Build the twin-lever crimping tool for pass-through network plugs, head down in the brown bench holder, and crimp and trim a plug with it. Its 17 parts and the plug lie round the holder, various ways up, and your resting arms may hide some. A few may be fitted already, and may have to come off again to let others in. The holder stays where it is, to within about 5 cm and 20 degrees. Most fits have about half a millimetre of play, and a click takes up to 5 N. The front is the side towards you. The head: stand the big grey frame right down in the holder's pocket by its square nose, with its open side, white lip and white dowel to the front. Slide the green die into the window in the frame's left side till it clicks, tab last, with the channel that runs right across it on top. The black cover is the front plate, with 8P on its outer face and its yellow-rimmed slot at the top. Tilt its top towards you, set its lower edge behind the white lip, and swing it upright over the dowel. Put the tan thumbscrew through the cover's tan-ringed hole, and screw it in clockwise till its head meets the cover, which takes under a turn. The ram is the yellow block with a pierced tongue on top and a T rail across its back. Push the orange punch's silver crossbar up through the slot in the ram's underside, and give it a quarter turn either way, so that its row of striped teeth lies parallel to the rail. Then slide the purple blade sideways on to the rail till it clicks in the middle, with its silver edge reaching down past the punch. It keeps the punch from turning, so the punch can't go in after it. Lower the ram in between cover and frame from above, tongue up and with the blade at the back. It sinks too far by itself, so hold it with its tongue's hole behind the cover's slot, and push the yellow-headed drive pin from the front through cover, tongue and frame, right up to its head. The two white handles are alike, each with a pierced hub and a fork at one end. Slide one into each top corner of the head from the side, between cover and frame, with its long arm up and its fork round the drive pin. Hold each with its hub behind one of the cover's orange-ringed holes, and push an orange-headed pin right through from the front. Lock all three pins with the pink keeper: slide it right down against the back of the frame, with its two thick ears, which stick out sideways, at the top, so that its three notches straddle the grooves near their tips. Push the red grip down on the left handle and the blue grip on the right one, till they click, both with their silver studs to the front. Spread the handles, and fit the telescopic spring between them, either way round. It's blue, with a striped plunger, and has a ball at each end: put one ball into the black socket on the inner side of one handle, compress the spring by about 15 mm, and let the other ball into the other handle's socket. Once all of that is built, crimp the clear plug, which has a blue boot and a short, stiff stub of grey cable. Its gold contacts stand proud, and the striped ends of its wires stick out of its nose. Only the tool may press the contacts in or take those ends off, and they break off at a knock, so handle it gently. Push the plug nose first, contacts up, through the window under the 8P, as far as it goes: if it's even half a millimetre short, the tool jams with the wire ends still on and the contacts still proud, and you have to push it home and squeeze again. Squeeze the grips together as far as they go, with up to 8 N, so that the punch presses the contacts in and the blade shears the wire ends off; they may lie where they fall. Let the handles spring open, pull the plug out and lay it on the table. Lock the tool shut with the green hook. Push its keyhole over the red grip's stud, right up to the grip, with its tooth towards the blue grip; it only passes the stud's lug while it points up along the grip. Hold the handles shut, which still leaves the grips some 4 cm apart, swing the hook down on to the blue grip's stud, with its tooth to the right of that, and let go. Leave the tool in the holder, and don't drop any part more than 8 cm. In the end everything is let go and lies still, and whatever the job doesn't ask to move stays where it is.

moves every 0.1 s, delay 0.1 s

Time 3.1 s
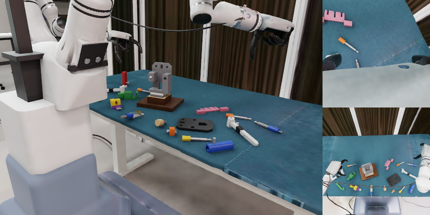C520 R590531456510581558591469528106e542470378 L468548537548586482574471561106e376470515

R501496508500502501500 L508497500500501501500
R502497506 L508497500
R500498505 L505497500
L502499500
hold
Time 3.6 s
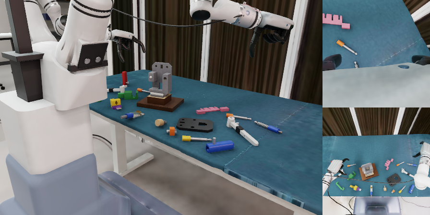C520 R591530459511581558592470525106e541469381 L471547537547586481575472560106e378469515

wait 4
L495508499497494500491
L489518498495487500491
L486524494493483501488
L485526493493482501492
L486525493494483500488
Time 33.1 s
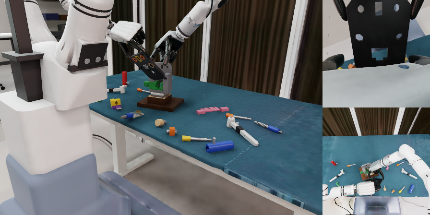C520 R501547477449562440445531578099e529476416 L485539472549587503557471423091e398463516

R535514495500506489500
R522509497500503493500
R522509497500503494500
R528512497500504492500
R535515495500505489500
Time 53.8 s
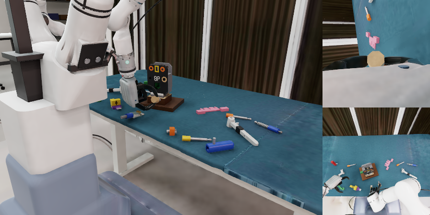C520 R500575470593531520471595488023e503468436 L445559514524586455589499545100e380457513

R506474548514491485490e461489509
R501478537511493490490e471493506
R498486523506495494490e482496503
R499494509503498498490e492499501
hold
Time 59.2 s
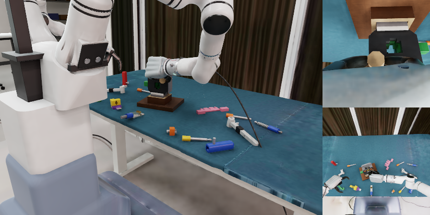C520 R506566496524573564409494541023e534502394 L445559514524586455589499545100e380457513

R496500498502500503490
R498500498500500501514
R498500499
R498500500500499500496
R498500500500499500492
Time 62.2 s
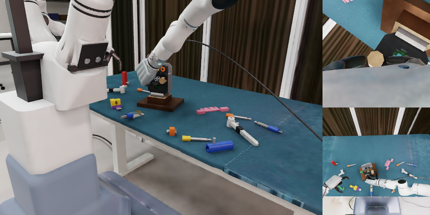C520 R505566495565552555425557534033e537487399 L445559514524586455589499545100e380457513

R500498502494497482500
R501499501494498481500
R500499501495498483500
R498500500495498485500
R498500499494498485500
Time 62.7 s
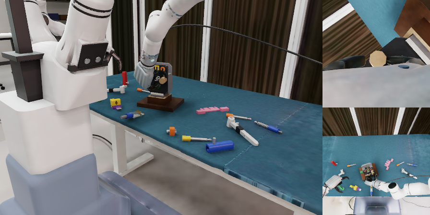C520 R506565495577535553446580525033e531480412 L445559514524586455589499545100e380457513

R498500500494497484500
R498500500494497483500
R499500500493497483500
R498500501494497484500
R499500501494498485500
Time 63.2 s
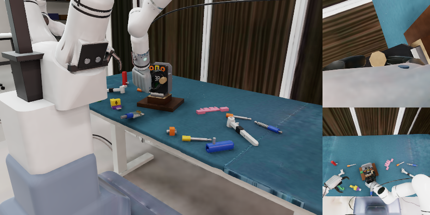C520 R505565495582518554470595513033e519474426 L445559514524586455589499545100e380457513

R499500500494498485500
R499500500494498485500
R499501500493497484500
R499501500492497483500
R499500499492497484500
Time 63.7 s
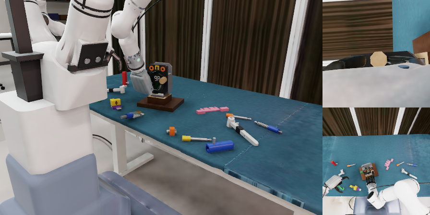C520 R505565496582501557498600501033e504473436 L445559514524586455589499545100e380457513

R498500499493498485500
R499501499493498486500
R499501499493498486500
R500501499493498485500
R499501499492498484500
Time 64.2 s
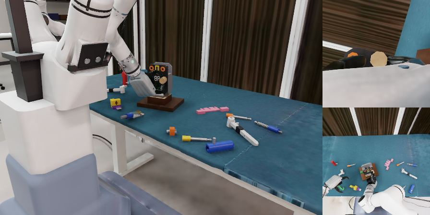C520 R505564496578487562525596489033e489476440 L445559514524586455589499545100e380457513

R499501499491498484500
R499501498492498484500
R500501498496499491500
R499501498499500497500
hold
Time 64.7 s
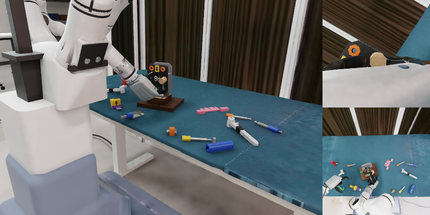C520 R504565496571478566546586480033e477483441 L445559514524586455589499545100e380457513

hold
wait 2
R500500500500500500495
R500500500500500500495
R500500500500500500495
R500500500500500500495
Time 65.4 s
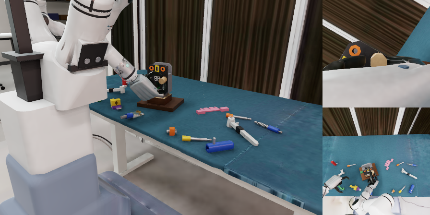C520 R504565496571477566546586480033e477483441 L445559514524586455589499545100e380457513

R500500500500500500495
R500500500500500500495
R500500500500500500495
R500500500500500500495
R500500500500500500495
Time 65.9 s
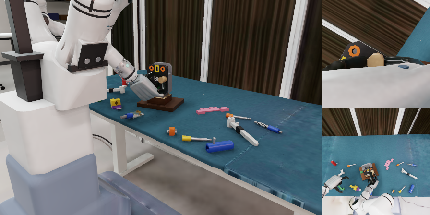C520 R504565496571477566546586480024e477483441 L445559514524586455589499545100e380457513

R500500500500500500495
R500500500500500500495
R500500500500500500495
R500500501502500506507
R501500502505500512500
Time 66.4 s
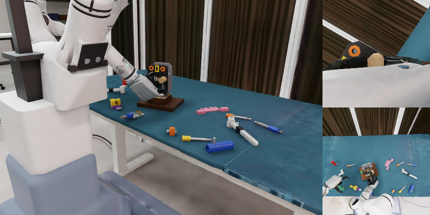C520 R504565496572478566545587480024e478482441 L445559514524586455589499545100e380457513

R501500502507500516500
R501500502508499517500
R501500502508499518500
R501501502507500518500
R500501501506500516500
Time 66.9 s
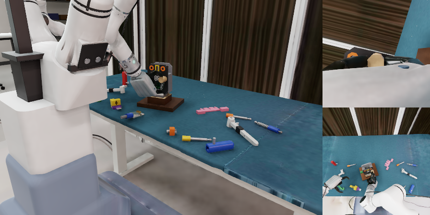C520 R505564496576490564519598492023e492474440 L445559514524586455589499545100e380457513

R500501500506500514500
R500501500507499515500
R500501500507499517500
R500501500507500518500
R499501500508500518500
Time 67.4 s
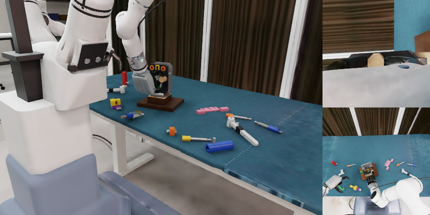C520 R505564496577503564492600505023e509471433 L445559514524586455589499545100e380457513

R499502499507499517500
R499502499506499516500
R499502499506500516500
R499502499507500516500
R498501499507500517500
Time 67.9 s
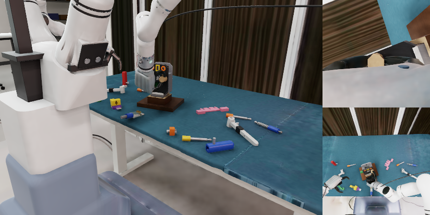C520 R506565496574516565465592517023e526476419 L445559514524586455589499545100e380457513

R498501499507500518500
R498501499508500519500
R498501499508500519500
R498501499507500516500
R498501499506500514500
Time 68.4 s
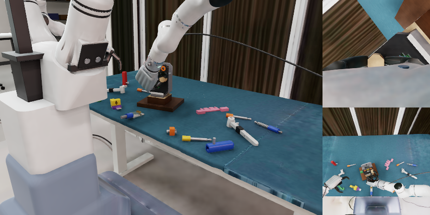C520 R506565496568529568440574529023e536488401 L445559514524586455589499545100e380457513

R498501499506500515500
R498501499507499517500
R498501499508500519500
R498501499508500519500
R497501499507500517500e496512495
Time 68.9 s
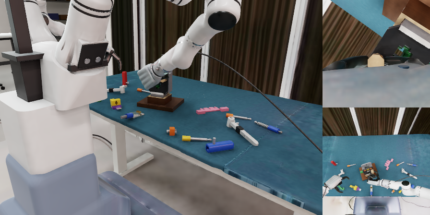C520 R506565496558537572422551536023e536499389 L445559514524586455589499545100e380457513

R497501499507500515500e496507502
R498500500506501518500
R498500500507500517500
R498501499507500517500
R497501499507500518500
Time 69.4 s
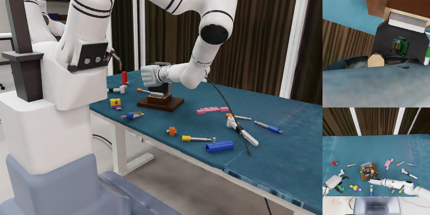C520 R506565497547542578412522541023e532507388 L445559514524586455589499545100e380457513

R497500499508500518500
R497500499508500517500
R497500499505499511500
R497500499502499504500
R498499500500500500514
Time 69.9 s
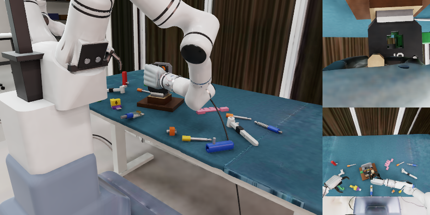C520 R506566496536544582409496542023e524517392 L445559514524586455589499545100e380457513

hold
R499500500500500500495
R500500499500500500495
hold
hold
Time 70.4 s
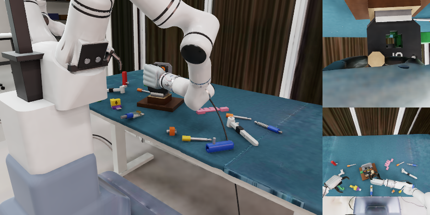C520 R505566496536544582409496542025e524517392 L445559514524586455589499545101e380457513

hold
hold
R501500500500500500517
R501500500500500500517
R500500500500500500510
hold
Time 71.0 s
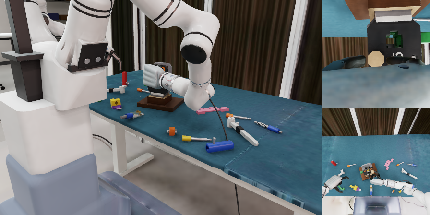C520 R505566496536544582409496542033e525516391 L445559514524586455589499545101e380457513

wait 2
R500500500497500493500
R500500500494500486500
R502501499492500483500
R504502499491500482500
R503501499492500484500
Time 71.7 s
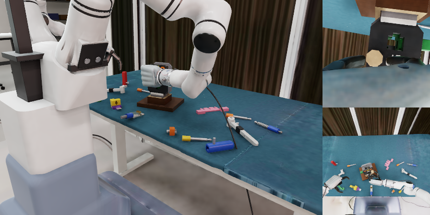C520 R505566496544543579410516541033e531509389 L445559514524586455589499545101e380457513

R502500500494500486500
R501500500493500485500
R501500501492500483500
R501498501492500483500
R501499501492500483500
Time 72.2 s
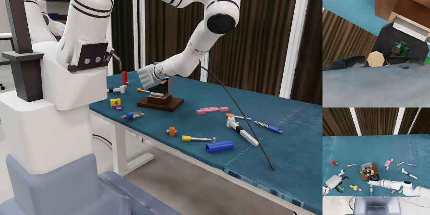C520 R505566496555539573419545537033e536500389 L445559514524586455589499545101e380457513

R500499501494500484500
R500499501494500486500
R500499500493500485500
R500499501493500483500
R499499501493500483500
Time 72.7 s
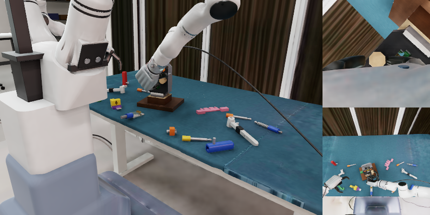C520 R506565496566531569435570530033e536492396 L445559514524586455589499545101e380457513

R499499501492500483500
R497499500493499485500
R499499500494499486500
R499500500493500485500
R497501500492500484500
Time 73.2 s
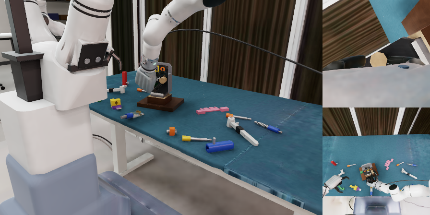C520 R506565496573520565458589520033e532486410 L445559514524586455589499545101e380457513

R496501500492499483500
R498500500492499482500
R498500500493499484500
R497500500493500487500
R498501500493500485500
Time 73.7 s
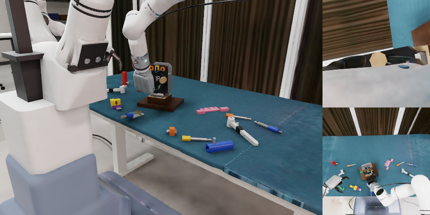C520 R506565496577507564485599507033e520481425 L445559514524586455589499545101e380457513

R498501500492500483500e468501523
R497501499492499483500
R497501499492500484500
R498501500493500485500
R498501499493500486500
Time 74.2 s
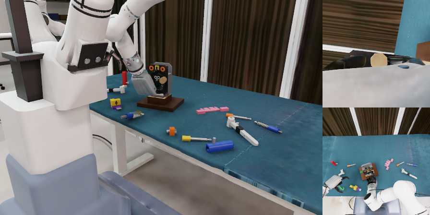C520 R505564497577493564514599494033e504481436 L445559514524586455589499545101e380457513

R498501499493500485500
R498502499492500484500
R497502498492499483500
R498501498492500483500
R498502498495500490500
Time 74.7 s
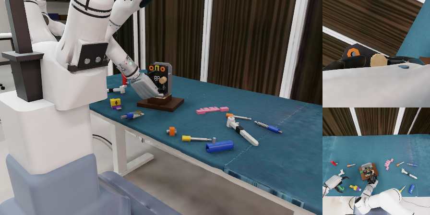C520 R505564497572480566541589482033e488486440 L445559514524586455589499545101e380457513

R498502498499500497500
hold
hold
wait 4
R500500500500500500495
R500500500500500500495
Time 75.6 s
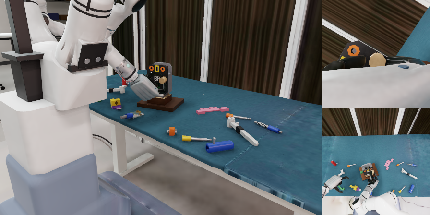C520 R505565496571477567546586480033e482489440 L445559514524586455589499545101e380457513

R500500500500500500495
R500500500500500500495
R500500500500500500495
R500500500500500500495
R500500500500500500495
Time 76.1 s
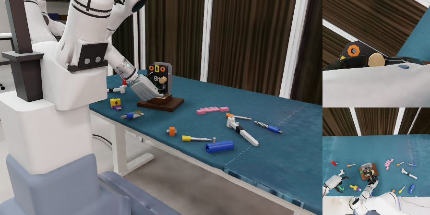C520 R505565496571477567546586480028e482489440 L445559514524586455589499545101e380457513

R499500500500500500495
R499500500500500500495
R500500500500500500495
R500500500500500500495
R500500500500500500495
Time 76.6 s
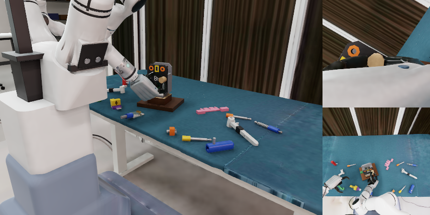C520 R505565496571477567547586480024e483488440 L445559514524586455589499545101e380457513

R500500500503500507507
R500500501506500513500
R501500502506500516500
R501500501507500517500
R501500501508500518500
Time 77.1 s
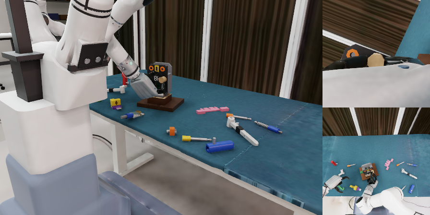C520 R505565496575485565531594487024e492484439 L445559514524586455589499545101e380457513

R501500501507500518500
R500500501507500516500
R500500500506500514500
R500500500506499514500
R500500500508500517500
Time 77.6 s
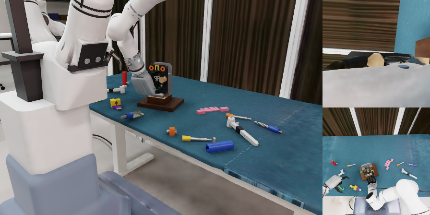C520 R505565496577498563503600499024e510480433 L445559514524586455589499545101e380457513

R500500500508500518500
R500500500508499518500e530500475
R500500500507500516500e526502475
R499500500506499514500
R499501500507500515500
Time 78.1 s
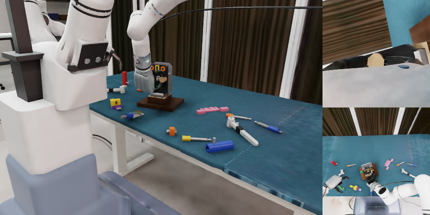C520 R506565496576512564475596512024e525481421 L445559514524586455589499545101e380457513

R499501500507500517500
R499500499507500517500
R499501499508500518500
R499501499508500518500
R499501499508499518500
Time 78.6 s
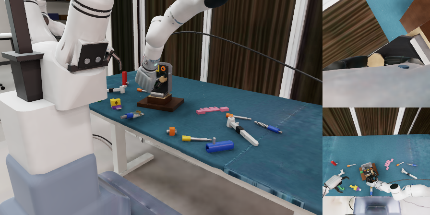C520 R506565497571524566449582524024e534487405 L445559514524586455589499545101e380457513

R499501499507499516500
R499500499506500514500
R498501499506500515500
R498501499507500517500
R498501499508500518500
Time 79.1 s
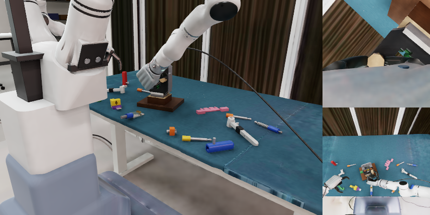C520 R506565497562534570429562533024e537495393 L445559514524586455589499545101e380457513

R498501499508500518500
R498501499507500516500
R498501499506500515500
R498501499507500516500
R498501499507500516500
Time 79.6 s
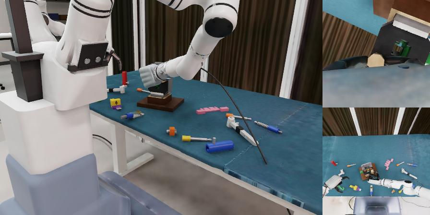C520 R506565497552541575415534540024e534503388 L445559514524586455589499545101e380457513

R498501499507500517500
R498500499508499517500
R498501499508499517500
R498501499508500518500
R497500500505500511500
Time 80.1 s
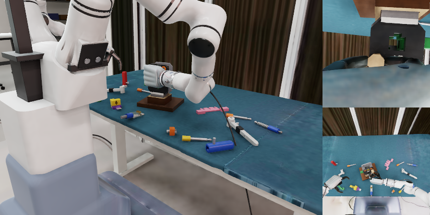C520 R507566497539544581409502542024e527514390 L445559514524586455589499545101e380457513

R496499500502500503500
R497500500500499500514
R498500500
R499500499500500500495
R499500500500500500495
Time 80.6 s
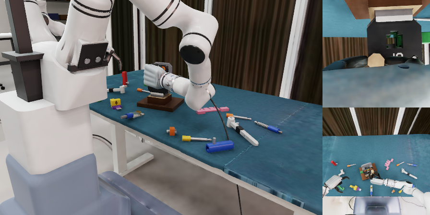C520 R506566497536544582409496542025e524517393 L445559514524586455589499545101e380457513

hold
hold
hold
R500500500500500500517
R500500500500500500517
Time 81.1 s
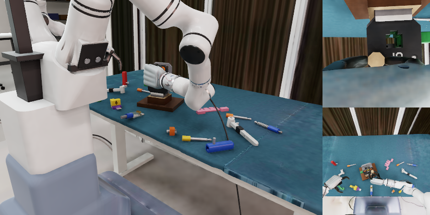C520 R506566497536544582409495542026e524517392 L445559514524586455589499545101e380457513

R500500500500500500509
hold
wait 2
R500500500496500493500
R500500500493500485500
R504500498492501484500
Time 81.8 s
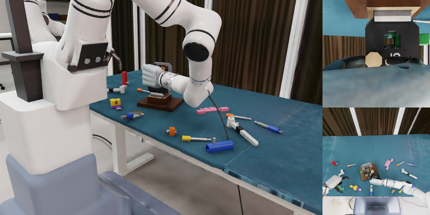C520 R505566497538544581409503542033e526515391 L445559514524586455589499545101e380457513

R504501498493501485500
R504501499493500484500
R503501500492500483500
R502499500493500484500
R502499500494501485500
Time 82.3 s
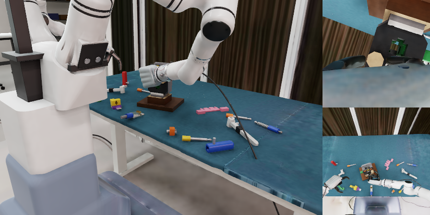C520 R505566497551541576414533539033e534503389 L445559514524586455589499545101e380457513

R503500500493501484500
R502499500492500483500e505480512
R502498501492500483500
R501500500492501485500
R501499501493500484500
